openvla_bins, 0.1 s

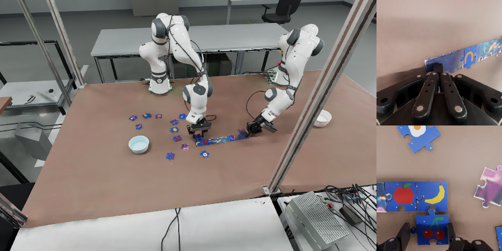R 60 66 1348, 0 73 68, -98 13 -15, 54. L 376 59 1363, -56 66 50, -82 -34 -47, 0. Camera 987, 0 -73 -68

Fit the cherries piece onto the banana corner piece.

128 129 129 128 128 128 125 128 128 128 128 128 128 0
